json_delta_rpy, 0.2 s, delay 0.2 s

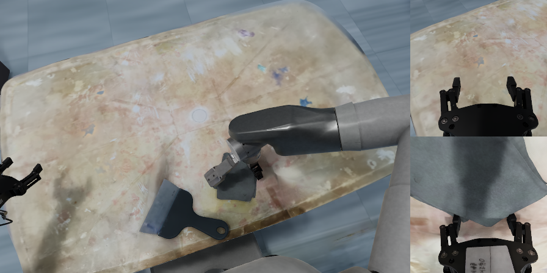R 332 -212 14, 4 -18 -98, 97 22 0, 69. L 446 349 209, 79 -46 -41, -50 -86 0, 69. Camera 127 3 820, 38 -13 -91, -32 -95 0

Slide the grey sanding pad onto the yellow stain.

{"right": {"position": {"x": -6.7, "y": 19.2, "z": -0.2}, "rotation": {"roll": 0.8, "pitch": 0.1, "yaw": 0.0}}, "left": {"grip": 1.00}}
